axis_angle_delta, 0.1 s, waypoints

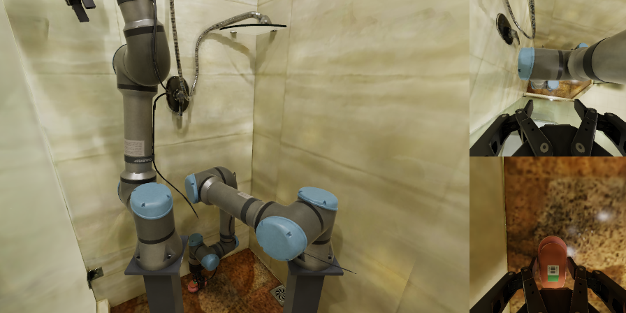R 309 202 29, 0 0 -100, -82 -57 0, 66. L 41 357 1245, 6 -28 -96, -74 -66 15, 87. Camera -564 5 1112, 94 -1 -35, 0 -100 1

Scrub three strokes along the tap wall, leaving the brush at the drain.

right position: -0.1 -0.1 -0.5; rotation: 0.00 0.01 -1.00 0.6; gripper: 6.7
left position: 0.0 -0.1 0.0; rotation: 0.63 -0.62 0.46 0.1
